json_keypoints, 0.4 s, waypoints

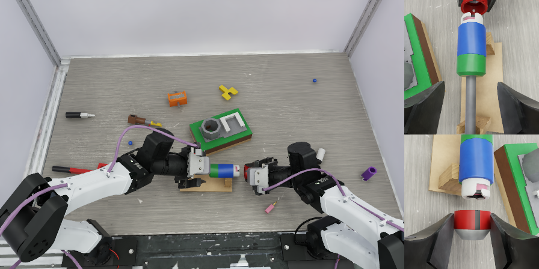R 204 -123 76, 29 85 -44, 85 -2 52, 42. L 206 9 104, 12 -87 -47, -95 4 -30, 64. Camera -182 16 959, 51 -1 -86, -3 -100 -1
{"right": {"points": [169.8, -225.2, 129.5, 178.2, -122.9, 60.2, 230.7, -123.9, 92.5]}, "left": {"points": [192.2, 113.8, 161.2, 166.2, 10.5, 91.8, 246.4, 7.5, 117.2]}}

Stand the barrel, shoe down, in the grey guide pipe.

{"right": {"points": [170.3, -225.1, 130.0, 183.5, -122.7, 63.7, 227.0, -123.6, 90.7]}, "left": {"points": [195.2, 82.1, 134.5, 172.0, -21.5, 64.5, 251.3, -24.3, 93.0]}}
